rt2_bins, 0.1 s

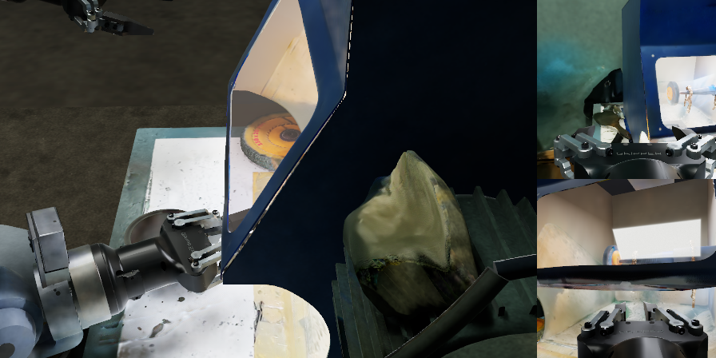R 440 -55 101, 92 38 5, 38 -93 -1, 25. L 305 212 220, 96 -13 -24, -14 -99 -1, 103. Camera 413 -590 546, 2 81 -59, 100 -3 0

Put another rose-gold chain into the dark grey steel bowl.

0 135 130 126 128 127 127 192 128 128 128 128 128 128 0
